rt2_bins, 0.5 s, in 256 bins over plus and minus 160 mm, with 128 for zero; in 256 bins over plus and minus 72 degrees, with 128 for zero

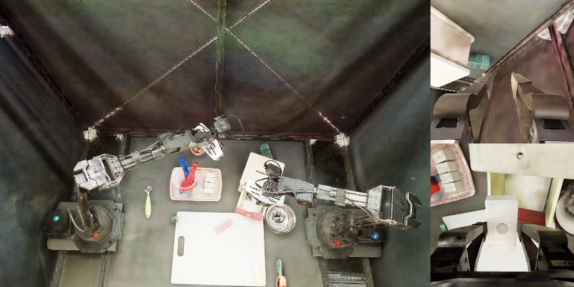R 89 -138 151, 5 32 -95, -29 -90 -32, 39. L 309 -13 174, 33 -52 -79, 84 54 0, 20. Camera -219 11 1253, 44 0 -90, 2 -100 2

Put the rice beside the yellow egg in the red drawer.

0 132 127 122 130 128 126 135 128 128 128 128 128 128 164
